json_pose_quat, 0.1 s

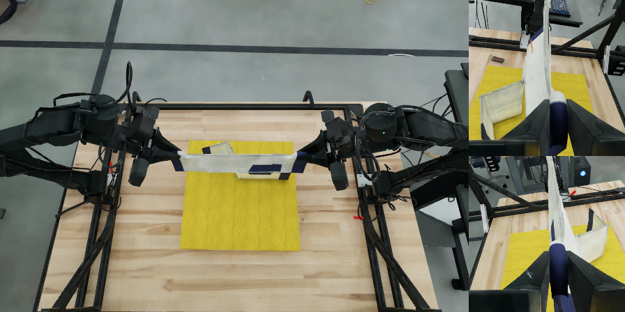R -11 -143 391, -3 90 -43, 99 -3 -14, 12. L -6 155 394, -9 -89 -46, -99 2 15, 12. Camera -306 15 1041, 41 0 -91, 0 -100 0
{"right": {"position": [-0.011, -0.143, 0.391], "rotation": [0.412, -0.634, -0.560, -0.338], "gripper": 0.012}, "left": {"position": [-0.006, 0.155, 0.394], "rotation": [0.414, 0.623, -0.583, 0.317], "gripper": 0.012}}

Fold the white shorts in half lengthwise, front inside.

{"right": {"position": [-0.017, -0.144, 0.385], "rotation": [0.416, -0.636, -0.557, -0.333], "gripper": 0.000}, "left": {"position": [-0.012, 0.155, 0.389], "rotation": [0.418, 0.626, -0.580, 0.313], "gripper": 0.000}}
